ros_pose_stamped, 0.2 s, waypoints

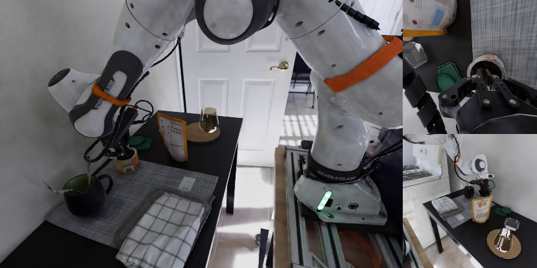R 660 8 68, -9 -34 -93, 10 93 -35, 14. Camera 183 508 534, 28 -80 -54, -95 -31 -4
pose: {position: {x: 0.6596, y: 0.0078, z: 0.0682}, orientation: {x: -0.057, y: -0.982, z: 0.177, w: 0.034}}
gripper: {position: 0.0141}

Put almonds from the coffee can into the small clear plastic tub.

pose: {position: {x: 0.6606, y: 0.0039, z: 0.1002}, orientation: {x: -0.054, y: -0.982, z: 0.179, w: 0.033}}
gripper: {position: 0.0000}
